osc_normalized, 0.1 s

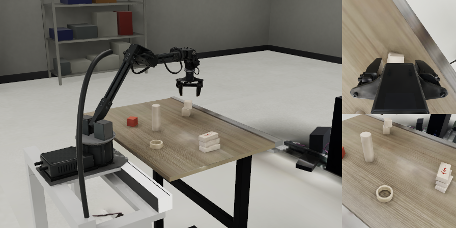R 462 172 90, 16 20 -97, 78 -62 0, 56. Camera -418 -984 491, 54 78 -32, 82 -57 0

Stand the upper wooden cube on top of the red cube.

[-0.006, 0.001, -0.054, 0.000, 0.000, 0.000, -1.00]
